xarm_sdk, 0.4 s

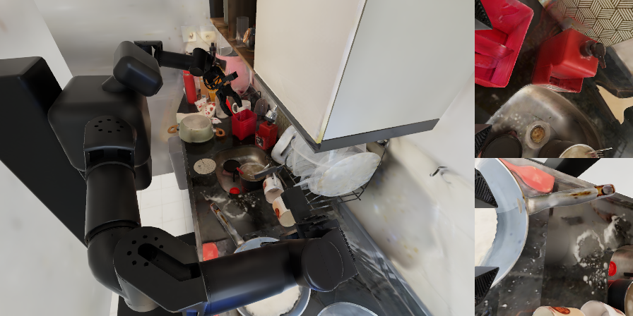R 369 -396 204, -19 48 -85, 98 17 -13, 63. L 475 390 182, 43 -38 -82, -73 -68 -6, 95. Camera 181 -679 837, 20 72 -67, 96 -27 0
right.set_servo_cartesian([368.9, -396.5, 204.0, -171.6, -30.5, 95.6])
right.set_gripper_position(517)
left.set_servo_cartesian([475.0, 390.3, 182.2, -175.8, -34.8, -49.5])
left.set_gripper_position(787)

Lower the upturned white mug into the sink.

right.set_servo_cartesian([369.1, -396.8, 204.1, -171.6, -30.4, 95.6])
right.set_gripper_position(525)
left.set_servo_cartesian([506.9, 443.4, 194.2, -174.9, -34.4, -44.1])
